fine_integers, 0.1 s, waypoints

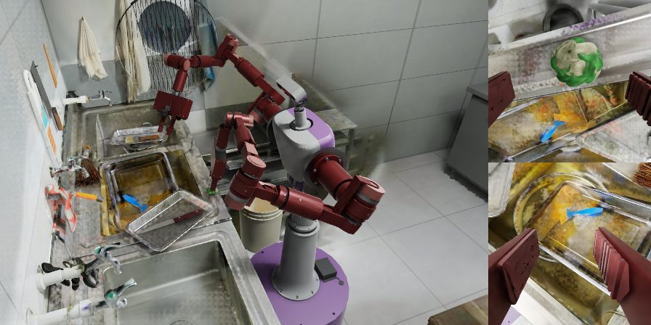R 535 -326 203, 46 35 -82, 62 -78 1, 41. L 392 -103 55, 23 -7 -97, 25 97 -1, 85. Base. Camera 679 1071 970, -28 -78 -56, -94 34 0
53518,-32604,20327,-26679,-9315,-8521,4054,39201,-10277,5546,3613,28818,-625,8513,0,0,0

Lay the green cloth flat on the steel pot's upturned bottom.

53499,-32602,20341,-26678,-9317,-8527,4006,39714,-10037,2946,3445,28767,-587,8441,0,0,2
